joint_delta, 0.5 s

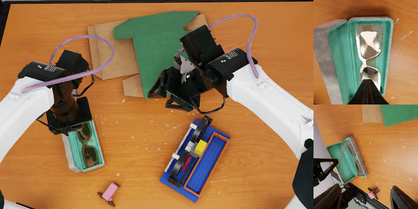R joints 31 103 83 -45 -35 49, 307 -2 155, 0 67 -74, -17 -73 -66, 56. L joints -18 93 69 -69 1 -36, 257 219 89, -6 1 -100, 31 -95 -3, 0. Camera -7 -6 850, 40 2 -92, 0 -100 -2

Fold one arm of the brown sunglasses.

R500500501500501501501 L502508363673499495500
